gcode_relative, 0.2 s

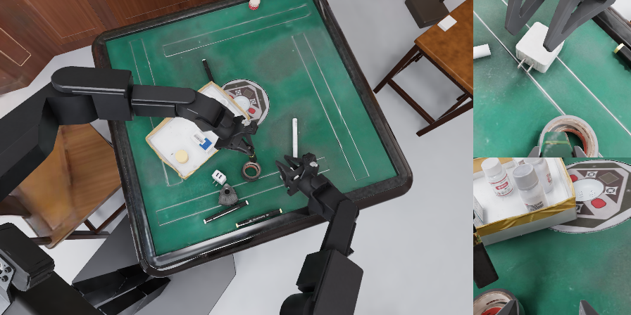R 531 -188 113, 22 90 -36, 92 -32 -23, 32. L 496 -91 135, 8 -75 -65, -96 -23 15, 17. Camera 292 -211 926, 20 16 -97, 60 -80 -1

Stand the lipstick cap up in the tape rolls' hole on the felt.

T1 G91 G1 X9.5 Y-12.4 Z-1.2 A-5.8 B1.9 C-5.3 S31.9
T2 G91 G1 X-8.7 Y-9.5 Z-3.1 A6.7 B-0.6 C3.6 S11.8
